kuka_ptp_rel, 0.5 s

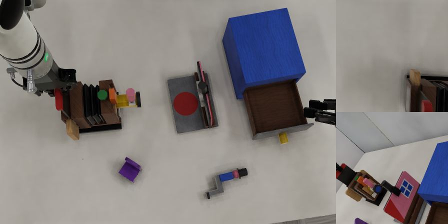R joints 10 80 -96 -44 125 83 -66, 332 -277 170, 36 80 -48, 51 -60 -62, 30. L joints -74 -88 118 44 -72 -94 -29, 431 189 195, 0 0 -100, -1 -100 0, 19. Camera 168 24 921, 26 -4 -97, -14 -99 0

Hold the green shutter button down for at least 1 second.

R: GRIP(30.5)
L: PTP_REL {A1 2.94, A2 5.73, A3 -1.89, A4 16.04, A5 -0.66, A6 -2.62, A7 -9.13}
L: GRIP(18.3)
